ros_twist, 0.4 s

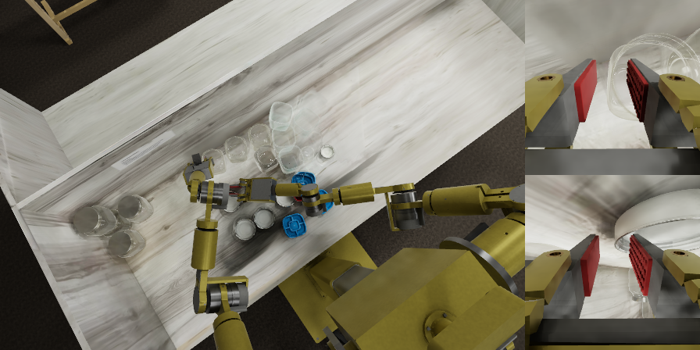R 574 175 23, 54 65 -53, -76 65 1, 27. L 718 207 124, 48 -17 -86, -32 -95 0, 27. Camera 333 186 1257, 18 -12 -98, -57 -82 0

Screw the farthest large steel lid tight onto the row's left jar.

right_twist: {linear: {x: -0.002, y: 0.006, z: 0.005}, angular: {x: -0.01, y: 0.00, z: -0.01}}
right_gripper: {position: 0.000}
left_twist: {linear: {x: 0.002, y: -0.002, z: 0.003}, angular: {x: -0.01, y: -0.01, z: 0.00}}
left_gripper: {position: 0.000}
